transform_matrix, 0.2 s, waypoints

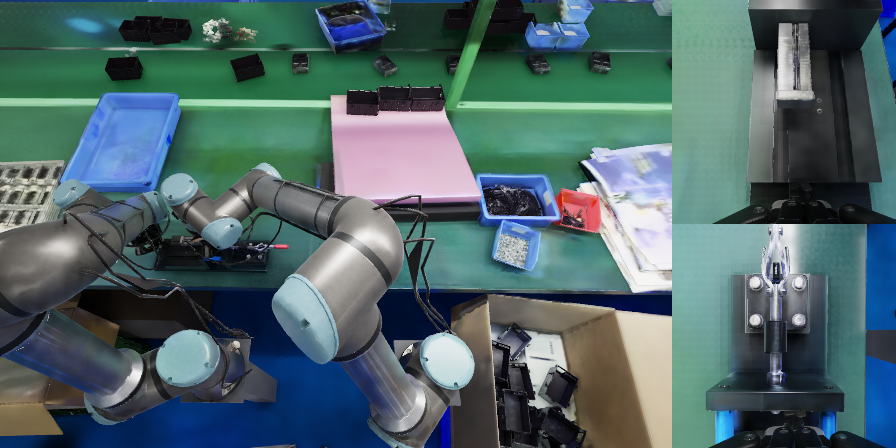R 324 309 91, 0 1 -100, -100 0 0, 0. L 351 496 45, 0 -34 -94, -100 0 0, 0. Camera -122 -46 1039, 49 1 -87, 1 -100 0
right matrix: 0.002 -1.000 0.003 0.324 -1.000 -0.002 0.009 0.309 -0.009 -0.003 -1.000 0.091; gripper: 0.000
left matrix: -0.003 -1.000 -0.004 0.351 -0.939 0.004 -0.343 0.496 0.343 0.002 -0.939 0.045; gripper: 0.000

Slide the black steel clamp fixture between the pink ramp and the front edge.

right matrix: -0.001 -1.000 0.002 0.325 -1.000 0.001 0.001 0.300 -0.001 -0.002 -1.000 0.094
left matrix: -0.003 -1.000 -0.004 0.352 -0.940 0.004 -0.342 0.488 0.342 0.002 -0.940 0.047
